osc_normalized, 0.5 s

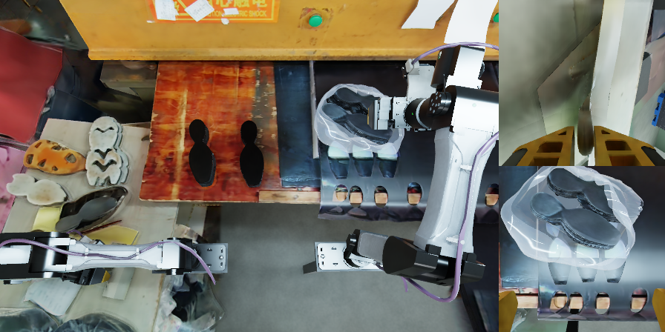R 276 -277 446, 47 -1 -88, -1 -100 1, 93. L -42 510 46, -16 -67 -73, -13 -72 68, 8. Camera -71 46 1064, 35 1 -94, -1 -100 -2

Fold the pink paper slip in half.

[0.000, 0.000, 0.000, 0.000, 0.000, 0.000, -1.00, 0.019, 0.085, -0.042, 0.078, -0.017, 0.001, 0.89]
